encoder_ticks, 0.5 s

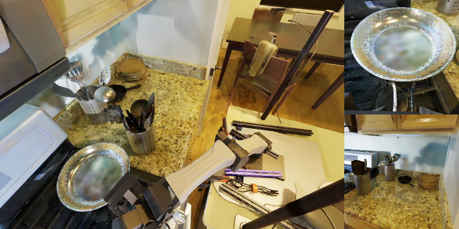R joints 52 150 143 -56 48 54, 432 392 69, 78 -22 -59, -26 -97 2, 56. Camera 242 491 704, 22 -63 -75, -94 -33 0
2645,3755,3680,1409,2599,2668,56

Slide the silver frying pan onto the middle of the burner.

2645,3753,3677,1412,2600,2668,0
